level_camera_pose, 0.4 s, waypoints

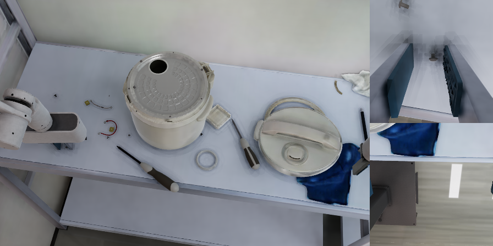R 405 771 292, -2 100 3, 99 2 -13, 94. L -321 967 443, -1 99 14, 100 1 2, 24. Camera 983, 0 88 47, 100 0 0
R601693323498600503599502487094 L420742361499599514600501502024

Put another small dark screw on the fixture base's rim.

R601692323498600503599502487094 L419742361499599514600501502000
